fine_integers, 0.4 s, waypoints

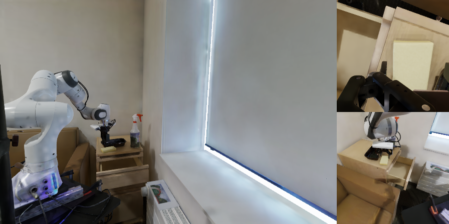R 609 295 59, -1 0 -100, 40 92 -1, 83. Camera -369 -813 534, 88 46 -13, 46 -88 3
60883,29474,5917,-6388,-30670,72,8266

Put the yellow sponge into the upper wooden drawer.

60888,29764,868,-6397,-30822,54,8298
